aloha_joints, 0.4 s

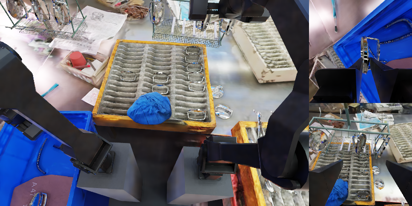R joints 1 71 75 -45 1 1, 355 -157 478, 75 -1 -66, 0 -100 1, 86. L joints 69 103 46 -10 4 99, 133 489 175, 19 33 -92, -46 -80 -39, 11. Camera -118 -1 737, 54 3 -84, 6 -100 1
[1.210, 1.802, 0.801, -0.181, 0.065, 1.722, 0.13, 0.015, 1.238, 1.305, -0.790, 0.018, 0.010, 1.00]

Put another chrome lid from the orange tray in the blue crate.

[1.613, 2.204, 0.780, 0.218, 0.068, 1.729, 0.05, 0.015, 1.238, 1.305, -0.790, 0.018, 0.010, 1.00]
